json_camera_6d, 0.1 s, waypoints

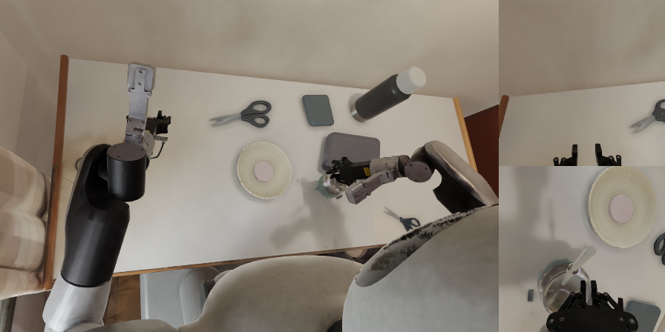R 253 25 890, -65 11 75, -42 -88 -24, 8. L -234 -122 691, -12 -53 84, 97 12 21, 28. Camera 850, 31 -24 -92
{"right": {"position": [0.253, 0.025, 0.890], "rotation": [-0.628, 0.470, -0.620, -0.421, -0.875, -0.237], "gripper": 0.008}, "left": {"position": [-0.234, -0.122, 0.691], "rotation": [0.211, -0.839, -0.501, 0.970, 0.117, 0.212], "gripper": 0.028}}

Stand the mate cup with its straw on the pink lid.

{"right": {"position": [0.191, -0.013, 0.846], "rotation": [-0.780, 0.187, -0.597, -0.140, -0.982, -0.124], "gripper": 0.000}, "left": {"position": [-0.120, -0.042, 0.750], "rotation": [-0.012, -0.986, -0.167, 0.999, -0.003, -0.053], "gripper": 0.021}}
